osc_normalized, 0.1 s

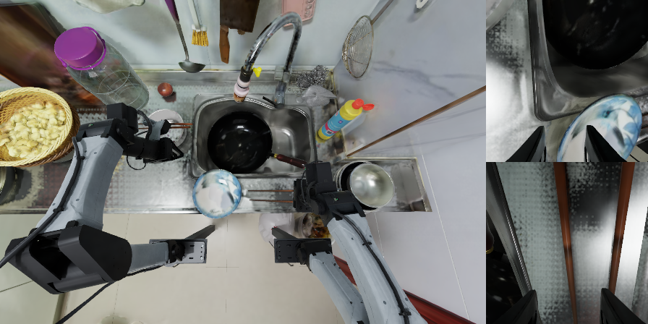R 205 -202 66, 20 5 -98, -98 5 -20, 41. L 328 220 122, 12 -43 -89, 4 -90 44, 27. Camera 151 0 704, 25 -1 -97, 0 -100 1

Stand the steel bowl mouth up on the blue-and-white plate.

[-0.023, -0.138, 0.084, -0.022, -0.099, -0.106, 0.15, -0.151, 0.030, -0.085, -0.106, -0.036, 0.043, 0.43]
